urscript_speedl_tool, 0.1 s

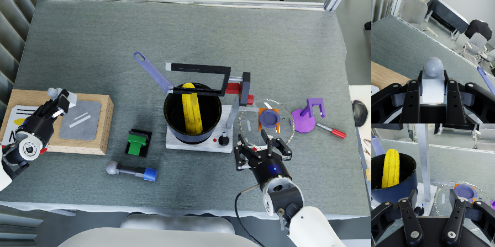R 175 787 264, -18 46 87, 98 0 21, 61. L -350 789 383, 17 38 91, 85 -53 6, 31. Camera 988, 0 93 36, 100 0 0

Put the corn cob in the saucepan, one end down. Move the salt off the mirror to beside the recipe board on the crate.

speedl(in_tool([0.000, 0.000, 0.000, 0.00, 0.00, 0.00]), a=5) # right
rq_move(76) # right
speedl(in_tool([0.062, -0.107, 0.030, 0.23, 0.05, 0.37]), a=5) # left
rq_move(255) # left
